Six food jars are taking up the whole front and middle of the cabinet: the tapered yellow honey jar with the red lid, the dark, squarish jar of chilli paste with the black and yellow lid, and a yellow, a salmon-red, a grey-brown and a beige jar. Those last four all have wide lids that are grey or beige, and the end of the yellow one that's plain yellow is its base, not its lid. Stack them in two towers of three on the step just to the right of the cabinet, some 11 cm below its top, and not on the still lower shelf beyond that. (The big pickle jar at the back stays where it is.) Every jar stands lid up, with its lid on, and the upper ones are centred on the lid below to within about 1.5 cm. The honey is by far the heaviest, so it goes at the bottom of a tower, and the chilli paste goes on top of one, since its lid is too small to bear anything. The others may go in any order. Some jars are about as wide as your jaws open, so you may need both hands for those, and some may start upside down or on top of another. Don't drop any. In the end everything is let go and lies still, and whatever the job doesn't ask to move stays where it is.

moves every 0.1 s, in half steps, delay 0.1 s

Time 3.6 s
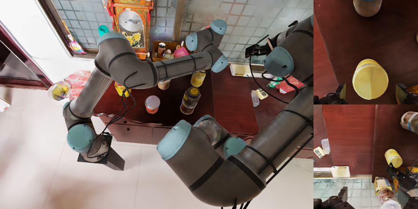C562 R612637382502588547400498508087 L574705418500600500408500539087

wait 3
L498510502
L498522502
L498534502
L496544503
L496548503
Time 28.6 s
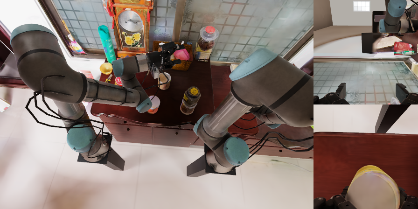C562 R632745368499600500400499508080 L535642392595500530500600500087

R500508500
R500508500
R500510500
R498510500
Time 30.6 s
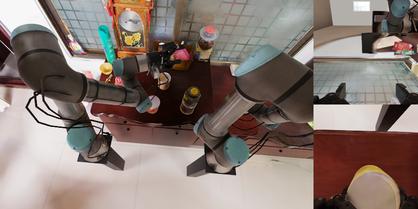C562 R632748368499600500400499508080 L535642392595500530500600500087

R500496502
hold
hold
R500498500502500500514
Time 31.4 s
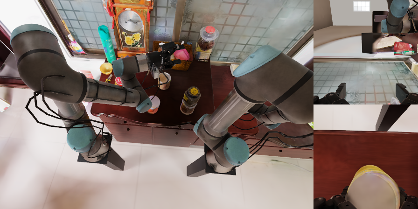C562 R632747368500600500400500508087 L535642392595500530500600500087

R498452498
R500408500
R500372500
R500382500
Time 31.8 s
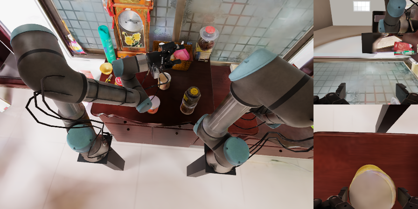C562 R632740368500600500400500508087 L535642392595500530500600500087

R498402498
R498436498
R498462498
R500480500
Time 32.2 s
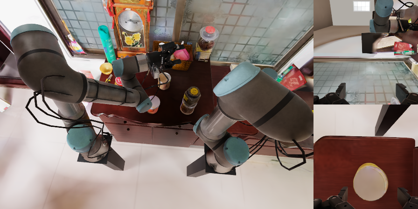C562 R632729368500600500400500508087 L535642392595500530500600500087

R500490500
hold
hold
hold
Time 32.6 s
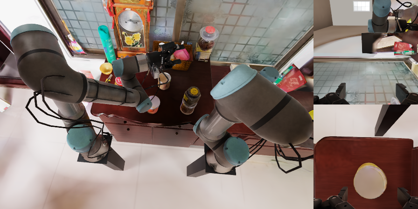C562 R632728368500600500400500508087 L535642392595500530500600500087

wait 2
L499500504
L494500513503498504500
L486500528505494507500
L477498548510490513500
L465494566513484518500
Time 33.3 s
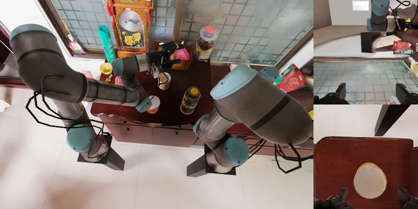C562 R632728368500600500400500508087 L534643394595502531498600501087

L452494586518480524500
L437492603519476532500
L419492617522474537500
L400490626523472543500
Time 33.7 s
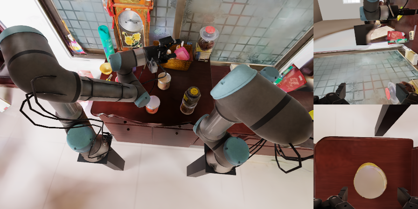C562 R632728368500600500400500508087 L529642403592508539489599506087

L379490634524472549500
L358488635524470553500
L336488634523470559500
L315486627522470563500
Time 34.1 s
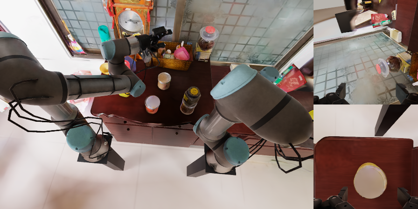C562 R632728368500600500400500508087 L516641419584521551468594513087

L295486616518472566500
L276486600516474568500
L262486582513478571500
L248486560509480573500
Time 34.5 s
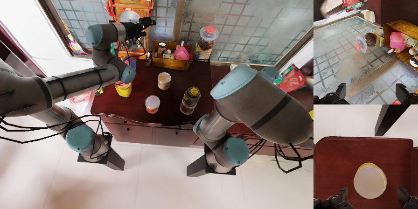C562 R632728368500600500400500508087 L492640434569537562443580515087

L239486537503482574500
L296488519500488557500
L295488498496490555500
L291488479494492555500
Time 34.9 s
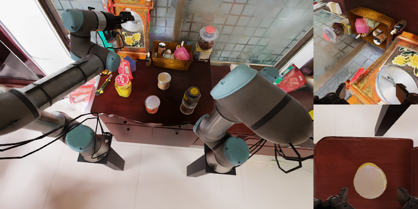C562 R632728368500600500400500508087 L461639440549555568419558511087

L275486459491494558500
L264486438487496561500
L263486416485498559500
L272486399480500556500
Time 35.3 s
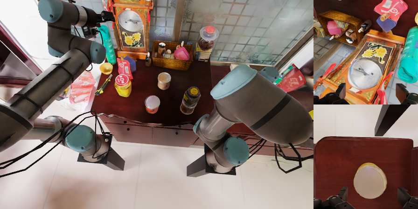C562 R632728368500600500400500508087 L438638436535566567409540508087

L286486383479502552500
L305488374477502548500
L326488368476504542500
L348490367477504538500
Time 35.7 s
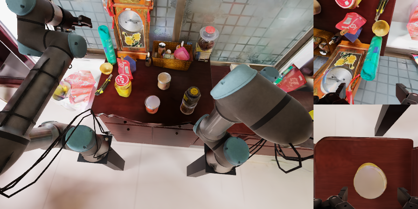C562 R632728368500600500400500508087 L411636423519577561402519505087

L369492372478504532500
L391492381480504527500
L412494396483504521500
L433494415486504516500
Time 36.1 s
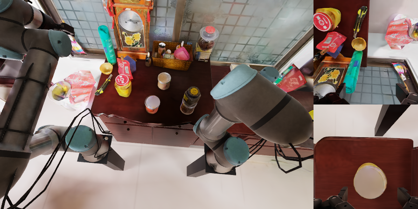C562 R632728368500600500400500508087 L395635408508584553400506506087

L452496438490504512500
L470496460493502507500
L483496478
L490498489
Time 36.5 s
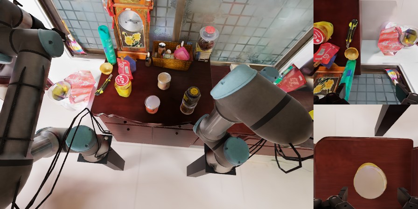C562 R632728368500600500400500508087 L388635400504587549400501507087

L495498495
L497498496
hold
hold
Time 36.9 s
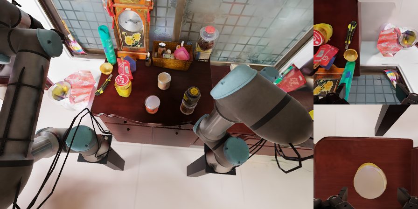C562 R632728368500600500400500508087 L387635399504588548400500507087

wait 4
R497500507
R485494524500494500500
R469486551500486500500
R444478583500476500500
R414470614500466500500
R378462642500458500500
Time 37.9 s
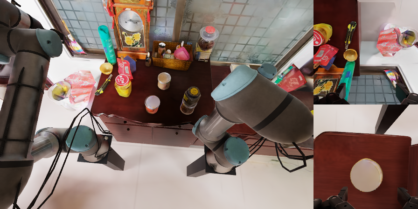C562 R629726373500600500400500503087 L387635399504588548400500507087

R338456660500450500500
R295452670500444500500
R330462633498456500500
R297462628498452500500
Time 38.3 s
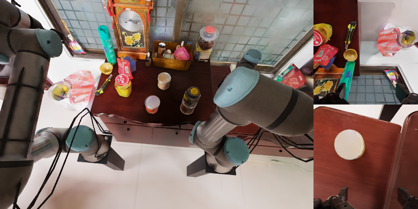C562 R612721392500600501401500484087 L387635399504587548400500507087

R263462619498450500500
R305472590500460500500
R266470584500456500500
R235470568500452500500
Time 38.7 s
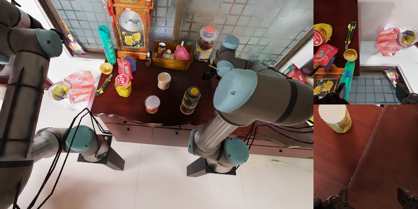C562 R584716407500600500407500463087 L387635399504587548400500507087

R283476549500462500500
R254474535500458500500
R244476516500458500500
R295482507498468500500
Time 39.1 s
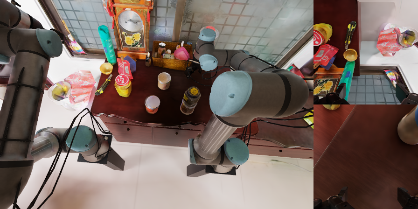C562 R559713413500600500414500449087 L387635399504587548400500507087

R287482494498468500500
R297484482498470498500
R312486476500472500500
R347490477500476500500
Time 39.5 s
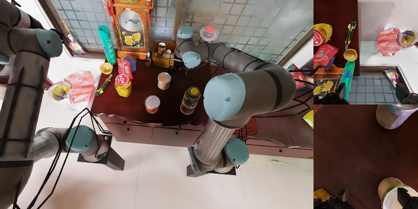C562 R533710413500600500422500438087 L387635399504588548400500507087

R396496481500484500500
R439498487500490500500
R469500493
R485502496
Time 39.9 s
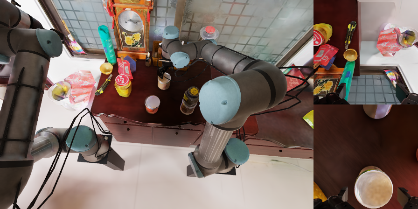C562 R518709411500600500427500432087 L387635399504588548400500507087

R494502499
R496502499
hold
hold
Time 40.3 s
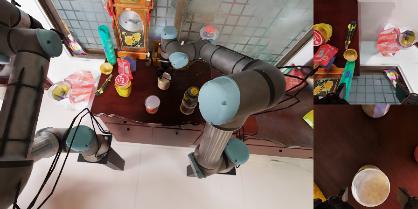C562 R517709411500600500428500431087 L387635399504588548400500507087

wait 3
R505510495
R511520492
R516530487
R520536483
R522538483
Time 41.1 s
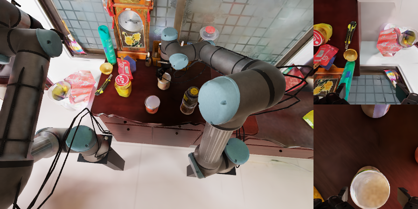C562 R518712409500600500428500431087 L387635399504588548400500507087

R521540481
R518532485
R511534492
R506536499
